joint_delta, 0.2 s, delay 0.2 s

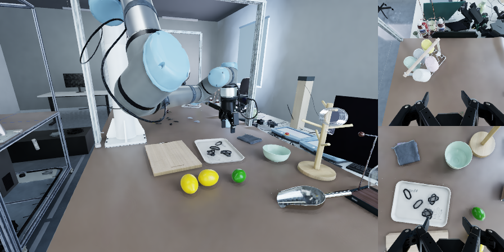R joints 59 -84 108 -85 124 41, 499 -499 168, 4 -2 -100, 0 -100 2, 88. L joints -89 -103 -80 -108 -131 -18, 644 794 257, 22 5 -97, 5 -100 -4, 88. Camera 49 -1247 464, 29 91 -31, 95 -31 0

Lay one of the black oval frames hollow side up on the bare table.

R376490598471462628500
